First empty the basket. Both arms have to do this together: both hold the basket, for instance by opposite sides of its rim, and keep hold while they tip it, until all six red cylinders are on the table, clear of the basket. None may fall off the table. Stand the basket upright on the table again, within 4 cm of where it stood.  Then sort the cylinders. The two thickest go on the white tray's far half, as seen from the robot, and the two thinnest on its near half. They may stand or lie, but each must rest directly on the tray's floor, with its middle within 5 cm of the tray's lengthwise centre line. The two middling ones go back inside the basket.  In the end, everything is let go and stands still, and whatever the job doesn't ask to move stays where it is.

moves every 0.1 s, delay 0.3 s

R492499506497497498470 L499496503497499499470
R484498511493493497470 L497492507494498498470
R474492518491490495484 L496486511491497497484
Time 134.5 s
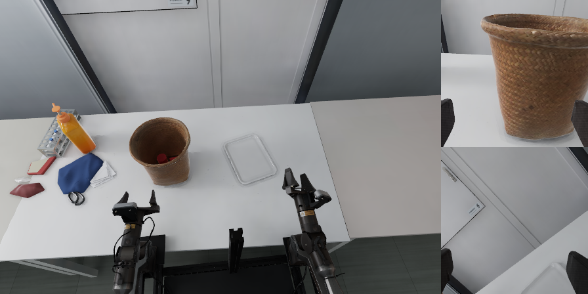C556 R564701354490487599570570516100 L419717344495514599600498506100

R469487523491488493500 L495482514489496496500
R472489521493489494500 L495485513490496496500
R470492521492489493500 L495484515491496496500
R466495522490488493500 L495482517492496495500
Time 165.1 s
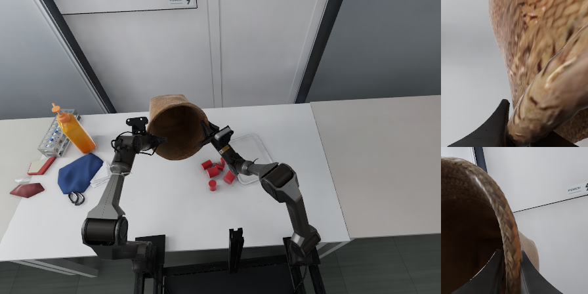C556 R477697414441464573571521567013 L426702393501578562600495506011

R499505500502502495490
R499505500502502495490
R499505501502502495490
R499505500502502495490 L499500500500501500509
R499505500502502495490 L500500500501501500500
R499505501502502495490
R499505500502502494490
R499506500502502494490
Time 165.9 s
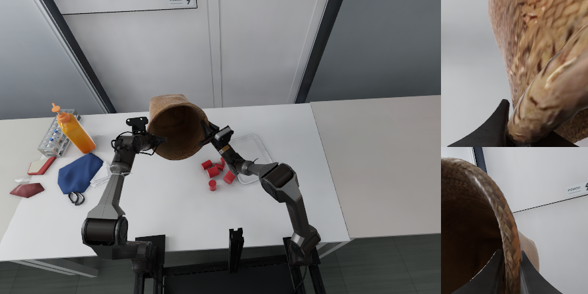C556 R477697414442464573571522567012 L426702393501578562600494506012

R499506500502502494490
R499505500502502495490
R499505500502501495490
R499506500501501495490
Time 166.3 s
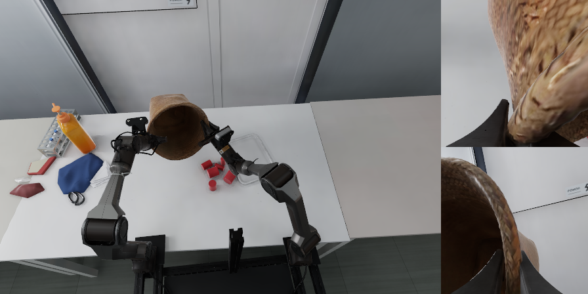C556 R477697414442464573571521567012 L426702393502578563600493506012

R499506501501501495490
R495505501497500493490 L496499498500498501500
R491504501493499492490 L492498497500496500500
R485502501487498490490 L487496495500493498500
R480500500482496489490 L483494494501491497500
R478500499478496490490 L481493493501491497500
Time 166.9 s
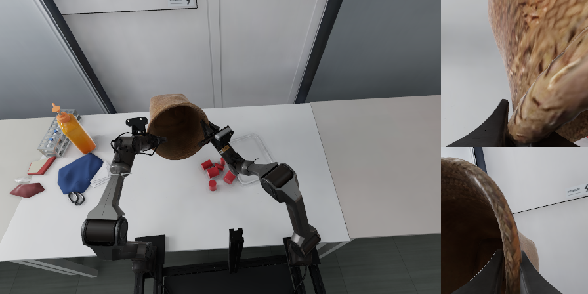C556 R477697414441464573571521567012 L426702393502578563600493507012

R478499498476496491490 L480494494501491497500
R479499497476496491490 L480495494500491498500
R480498496476496492490 L481497495499491498500
R482496495476497492490 L482499495499492498500
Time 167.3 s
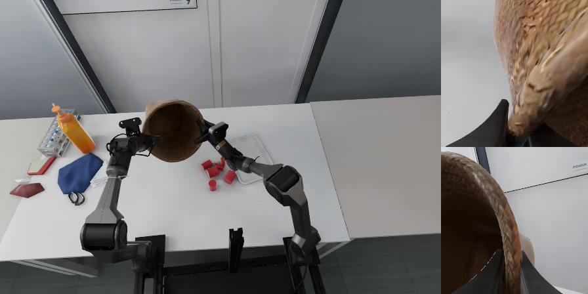C556 R471696414436484575572523566012 L421700391499576564598489516012

R482495493476498493490 L482500495499492499500
R484494492476499493490 L483501496499493499500
R485494491477500494490 L484504497498493499500
R487497490476501495490 L485508498498494500509
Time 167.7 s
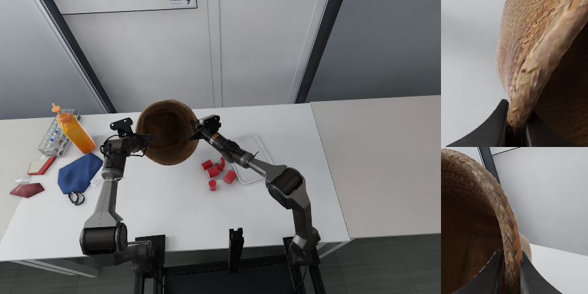C556 R465698415433511573573529562012 L416698389495575566596485525013

R487502490474502496490 L486511499498495500500
R489505489473504497490 L487514500497496501500
R490505488474505498490 L488517500496498502500
R492507487474506498490 L490521501496499503500
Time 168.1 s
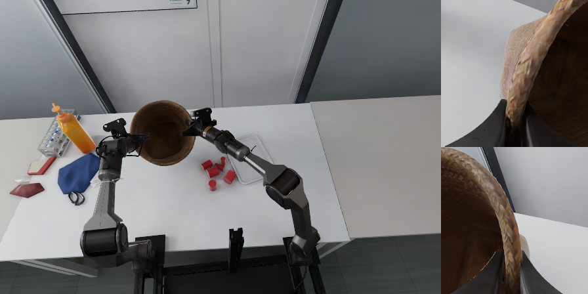C556 R460697413436535568577531556012 L411696388491574566593483531014

R493508487475507499490 L491524501495500503500
R495506488480507502490 L494523500495501503500
R496505488484507504490 L497523500494502503500
R496503489486507505490 L498523500494503503500
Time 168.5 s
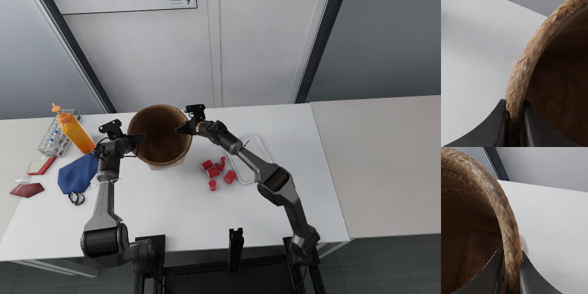C556 R458701412443557559582533547012 L407698389488573567592483535014

R496503490486507505490 L498523500494503503500
R496503490486508505490 L498523500494502503500
R496503489487508505490 L499523499494502502500
R496501489487508506490 L499523499494502502500
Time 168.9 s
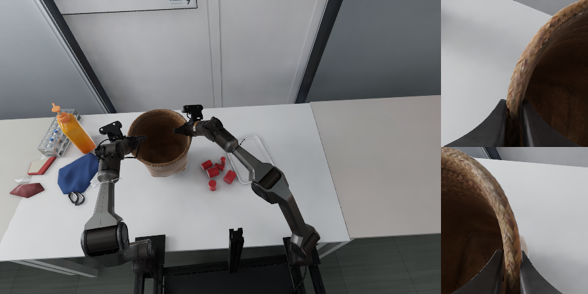C556 R457704410448566554585533541012 L405700389487573567593486534014

R496499491490507506490 L500520498494502502500
R496496492492507507490 L500517498494502501500
R496494493493506508490 L501516498494502501500
R496493494494506508490 L501515498494502501500
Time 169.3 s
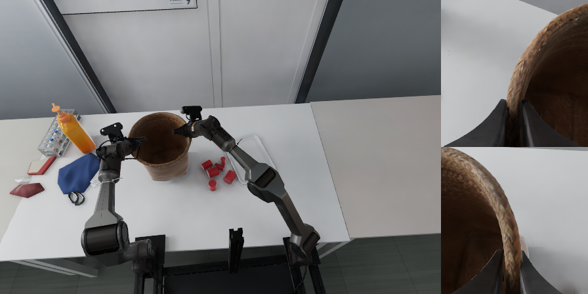C556 R458707409452572550587533537012 L405703390486573567593487533014

R496493494494506508490 L501515498494502501500
R496493495495505507490 L501515498495502501500
R496492496496505507490 L501513497495501501500
R496490497497504507490 L501511497496501500500
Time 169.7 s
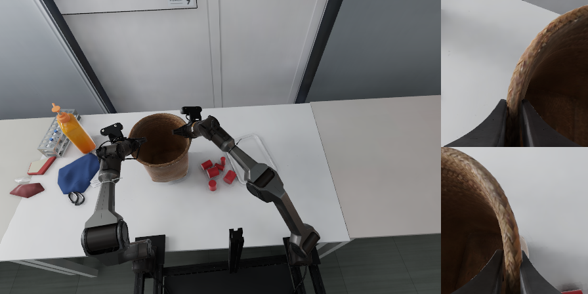C556 R458708408452573549587533535012 L404704390486573566594488533014

R496489498498504507490 L501510497496500500500
R496489500499503506490 L501509497497500500500
R496489500500502505490 L501508497497500500500
R497489501501502505490 L501507497
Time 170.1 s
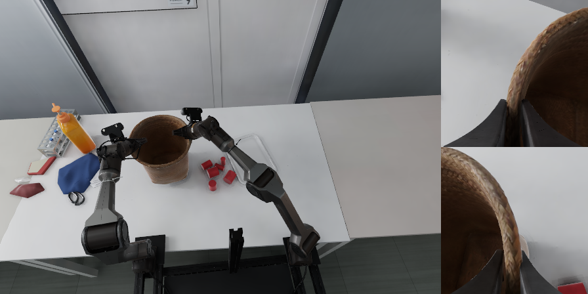C556 R458709407454575547588535532012 L404705390487574566594489532014

R497489501502501504490 L502506497
R497490501502501504490 L502506498
R498490501502500503490 L502505498
R498490501502500503490 L502504498
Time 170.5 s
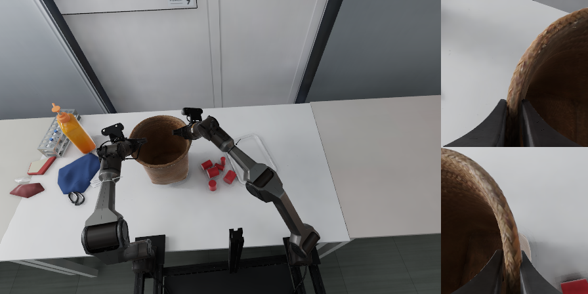C556 R458710407453575546588537529012 L404705390486574565594489532014

R498491501502500502490 L502504498
R498491501502499502490 L501504498
R498492501 L501504498
R498492500 L501504498499500500490
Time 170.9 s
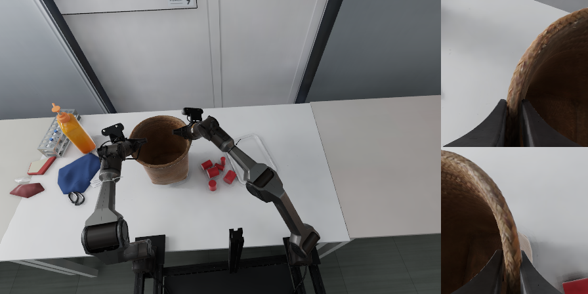C556 R458710407453575546588538528012 L404705390486575565594489533014

R498493500 L501504498
R498493500 L501503499
R498494500 L500502499
R497494499 L500502499
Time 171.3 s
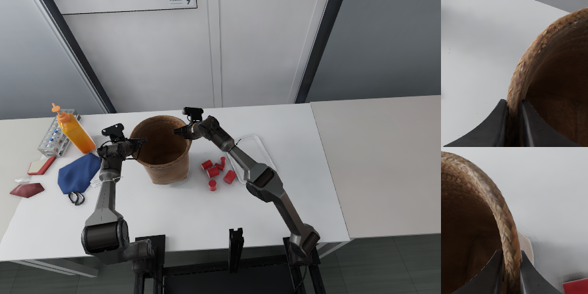C556 R458710407453575546588538528012 L404705390486575565594489533014

R497494499 L500502499
R497494499 L500502499
R497494499 L499502499
R497495498 L499502498
R497495498 L499502498
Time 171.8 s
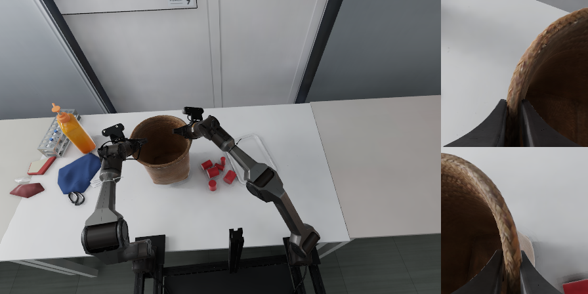C556 R458709407453575547588538528012 L405706390486575565593488533014

R497495498502499501509 L499502498
R497495498 L499502498
R497496498 L499502498
R498497496502498499500 L499502499
R498498496 L499502499499502502490
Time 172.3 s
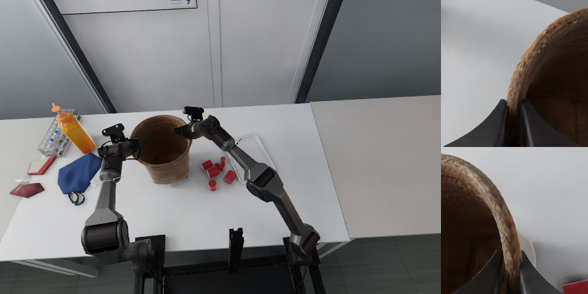C556 R458709408452574547588539527013 L405706390486575565593487534014

R498498496502498498500 L499502498499502502490
R498498496502498498500 L499502498499502502490
R498499496501498498500 L499502499499502502490
R498499496 L499501499499502502490
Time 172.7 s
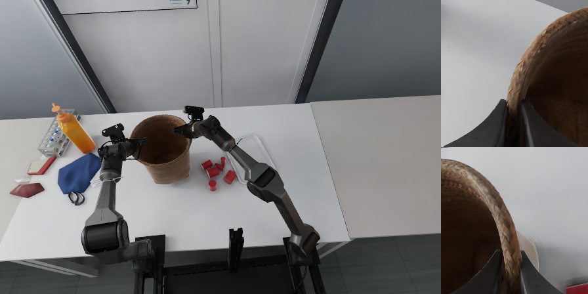C556 R458708408452573548588540527013 L405706390486575565593487534014

R497499496 L499501498499502503490
R496499498503499498500 L497503501498502501490
R496499501505501497500 L495504504498502500490
R494503504506502497500 L493507507497502499490
R493507506507503497500 L492510510497502498490
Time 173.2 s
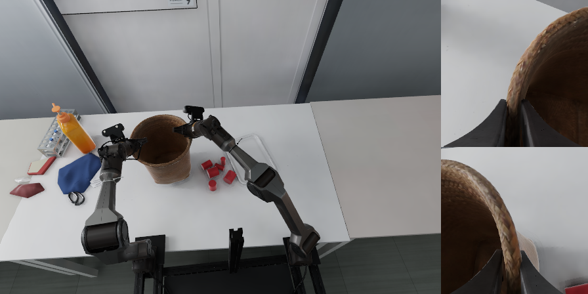C556 R458708408452573549588540527013 L405706390487575565593487534014

R494511504505502497500 L493511508497502499490
R495515501503501497500 L494511505
R496515499 L495509503
R497510499501498497500 L497505502
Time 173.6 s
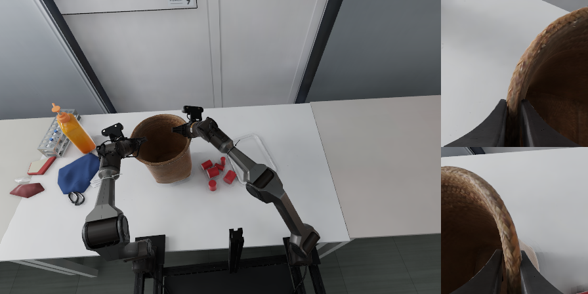C556 R457708410455571555589537526013 L404708392490576564592483534014

R498510499501498497500 L498505501
R498511499501498497500 L498507501
R499513500501498496500 L498509501
R499513499501498496500 L498508502
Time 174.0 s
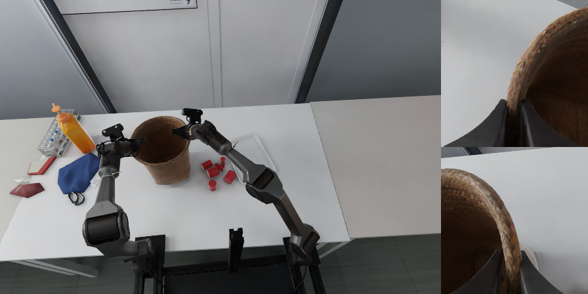C556 R457711410456570556590537524013 L403711393490577563593484533014

R499510499501498497500 L498505502
R499509499501498497500 L498503502
R499509499501498496500 L498503501
R499509499501498496500 L498503501
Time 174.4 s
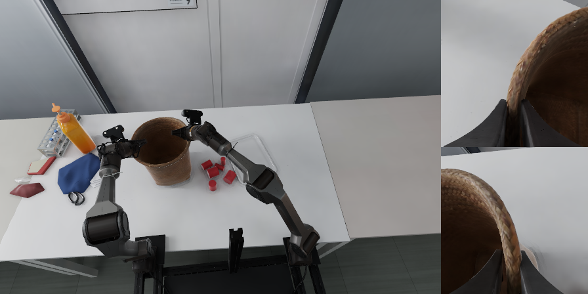C556 R456713410456570555590537525013 L403712392491577563593484534014

R499509499501498496500 L498504502
R499509499501498496500 L498504502
R499509499501498496500 L498503501
R499509499501498496500 L498503501
R499509499501498496540 L498503502500501501540
R499509499501498496540 L498503502500501501540
R503513500500498494528 L497501502501500501530
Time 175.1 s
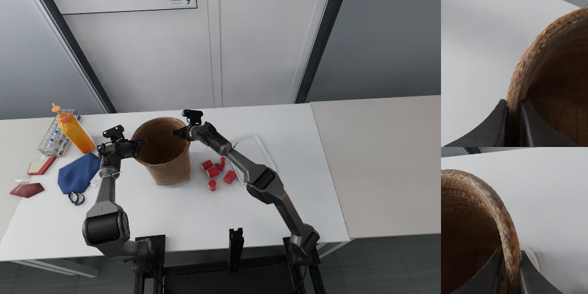C556 R456713410455570556589538524013 L403712393491577563593484533014

R513520506498500492509 L494494502503500502510
R515521508498501492500 L494492503503500503500
R513519507498501493500 L495493502503500502500
R509516504498501494500 L496494501
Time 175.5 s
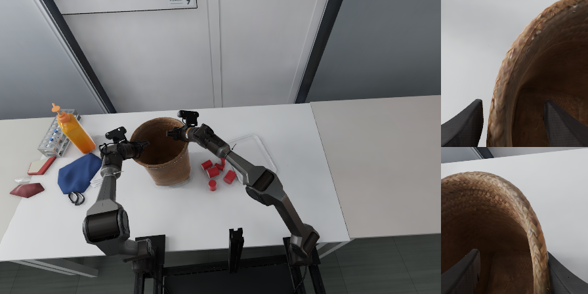C556 R452709407450566556587541528053 L404716392492579561593483533053

R505512502498500496500 L497495501
R503507501 L498496500
L499497500
R508487498 L500487492
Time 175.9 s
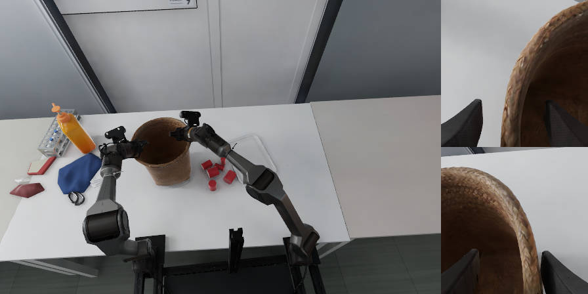C556 R455713409455570556589536528054 L404715393492578562593484533053

R516477496 L501476484
R528461494 L503461473
R535447492 L505451466
R537449490 L510455466498502501500
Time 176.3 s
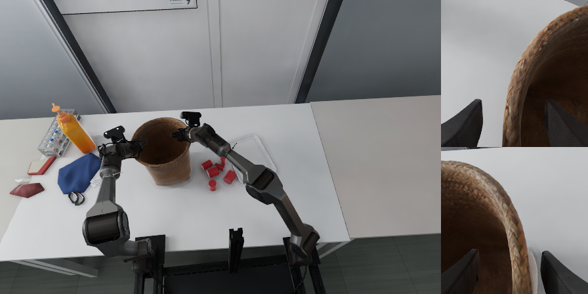C556 R456714409456571555590534527054 L404712392491577563593484533053

R535456489499500501500 L514464468497504501500
R531478489496500499500 L525479478496510503500
R529498489493501496500 L536488487496515504500
R524518491491501495500 L541496495496517504500
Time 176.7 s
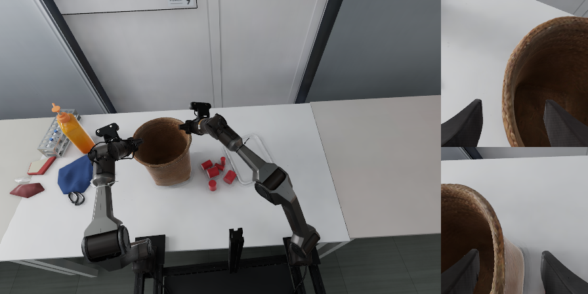C556 R468699408456571556590534527054 L406697383491576564594485531053

R521531492490502494500 L539499499497517504500
R516530494491501496500 L531500501497514504500
R514531494492501496500 L529502502497512503500
R513531495493501497500 L529504503497512503500
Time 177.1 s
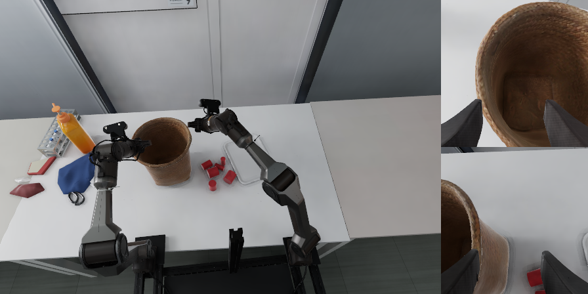C556 R478699407461576551592531523054 L417692380498577563598489517053

R510527496494501498500 L526505502497510503500
R509528497495501498500 L526505502496510503500
R509530497495501498500 L527505503496511503500
R506523497496501499500 L521505502497508502500
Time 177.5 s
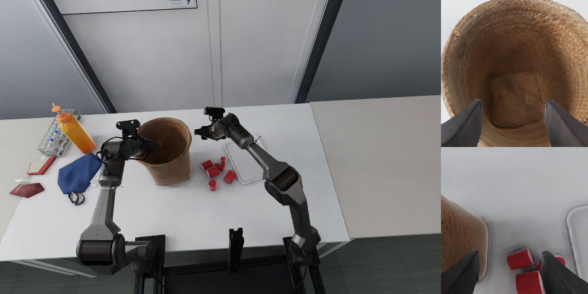C556 R484712405468584543595526519054 L426691381505578563600492502053

R506523498496501499500 L521505501497508502500
R506527498495501499500 L523505502497509503500
R507532497495501498500 L524505502497510503500
R507535497494501498500 L523506502497509503500
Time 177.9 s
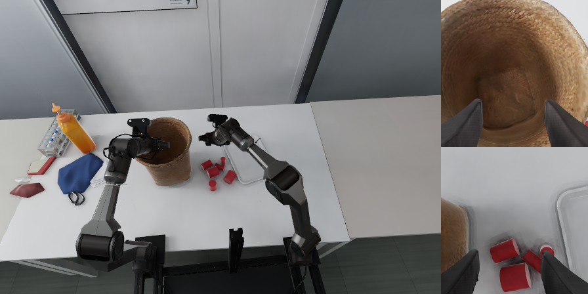C556 R488722404473588538596522516054 L434692382509579561600494492053

R507534497494501498500 L521506501497508503500
R506531497495501498500 L520506501497508503500
R505528497496501499500 L518506501497507503500
R504526497496501499500 L516506501497506502500
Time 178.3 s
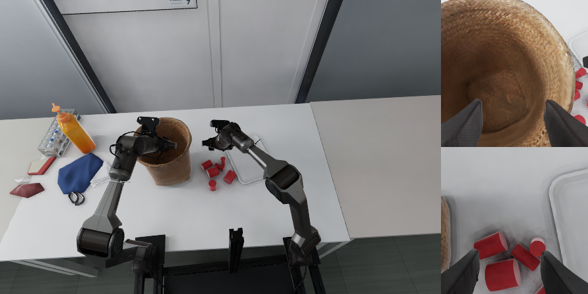C556 R491732402477592533597519513054 L441692383514579559598496482053

R504524498496501499500 L514506501498505502500
R504523498496501499500 L513506500498505502500
R502515499 L510505500498504502500
R501513499 L508504501498503502500
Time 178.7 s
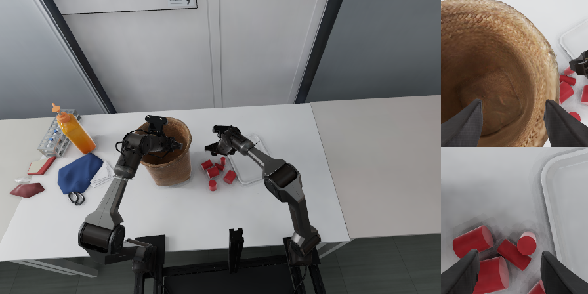C556 R494741401481594529598516512054 L447693384516580558597498475053

R501513499498501501500 L508504501498503501500
R501512499 L507504501498502501500
R501511499498501500500 L507504500498502501500
R500510498 L507504500498502501500
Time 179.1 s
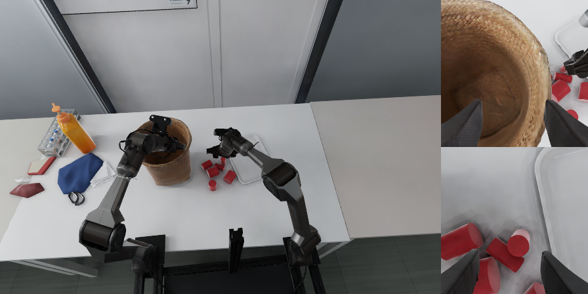C556 R496746401483595526598515511054 L449694384518580557596499472053

R500510498 L507504501498502501500
R500508499 L505504501
R500508499499501500500 L505504500
R500509500 L506504500498502501500
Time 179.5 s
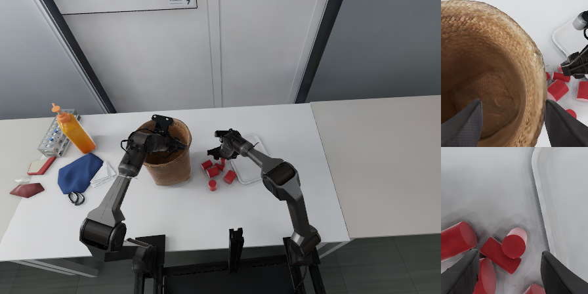C556 R497750400484596524598514510054 L451694384518581556595499470053

R500507500 L505504500
R500505500 L504503500
R499503500 L503503500
R499502500 L503503500
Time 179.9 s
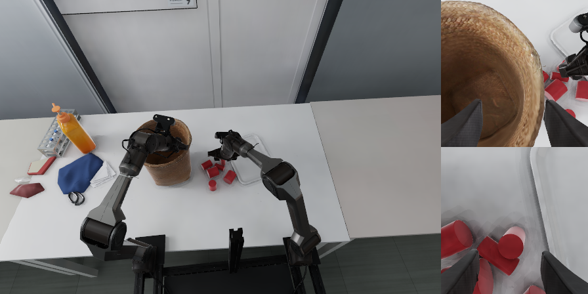C556 R497752400484596524599514510054 L452694384519581556595500469053

R499502500 L503504500
R499502500 L503504500
L502503499
L501502499
hold
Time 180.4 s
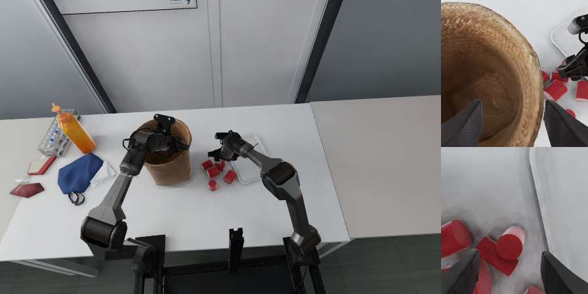C556 R497752400484596524599514510054 L452694385519581556595500468053

hold
hold
R500503501499500500491
R501506501499500500491
